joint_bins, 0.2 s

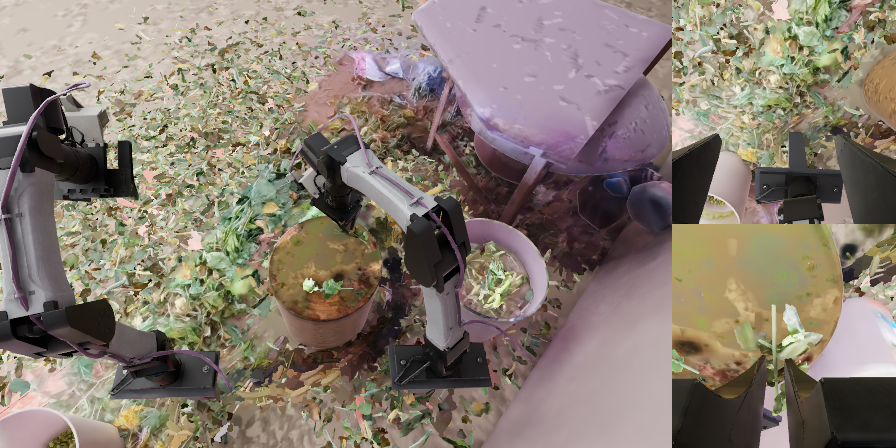R joints 37 114 104 -77 -1 -15, 294 -101 417, 3 5 -100, 78 -63 0, 13. L joints 12 85 111 -87 5 9, 274 360 602, 50 2 -87, 2 -100 -1, 87. Camera -162 -48 1218, 50 -3 -86, -3 -100 2

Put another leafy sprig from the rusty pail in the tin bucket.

128 128 127 129 128 128 17 128 128 128 128 128 128 255
